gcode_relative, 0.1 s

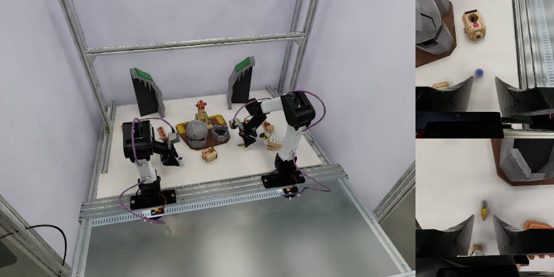R 256 -190 31, 6 50 -86, 100 -10 1, 46. L 176 178 56, -2 -85 -53, -100 -1 6, 54. Camera -687 178 999, 72 -13 -69, -18 -98 0

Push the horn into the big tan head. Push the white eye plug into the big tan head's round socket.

T1 G91 G1 X0.0 Y0.9 Z-2.1 A0.0 B0.0 C0.0 S46.6
T2 G91 G1 X0.2 Y-1.6 Z-2.2 A0.0 B0.0 C0.0 S54.7
